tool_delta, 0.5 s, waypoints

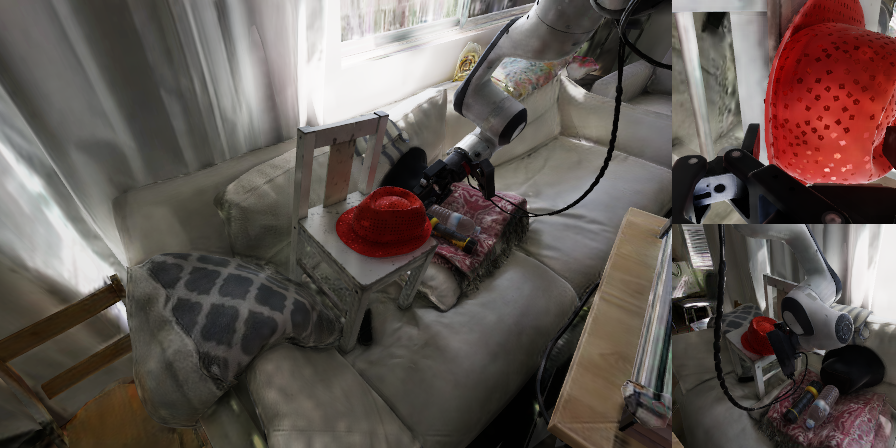R 201 560 704, -75 48 -45, -37 -87 -31, 84. Camera 892, -3 67 75, 100 4 0

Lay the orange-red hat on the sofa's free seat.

R501499516500500500500
